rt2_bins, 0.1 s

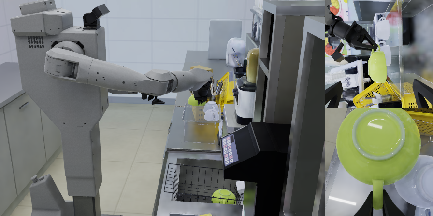R 634 306 216, -11 52 -85, 98 20 -1, 11. L 418 374 232, 89 -42 -14, -13 5 -99, 89. Base. Head 0 55. Camera 543 -1714 915, -6 94 -34, 100 6 0

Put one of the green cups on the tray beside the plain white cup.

0 123 134 130 129 128 132 255 128 128 128 128 128 128 1 128 128 128 128 128
